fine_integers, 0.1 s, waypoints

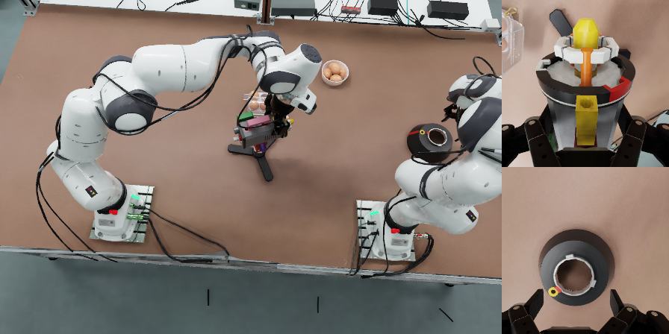R 336 -742 144, 0 3 -100, -90 -43 -1, 88. L 265 -35 234, -13 25 -96, -92 -38 2, 75. Camera -302 10 1276, 36 1 -93, 6 -100 1
33630,-74188,14364,-26396,16597,193,8800,26509,-3533,23396,-24762,16616,3675,7524

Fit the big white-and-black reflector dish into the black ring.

34221,-74625,13328,-26669,16560,108,8840,27233,-4258,21317,-24793,16551,3420,3447
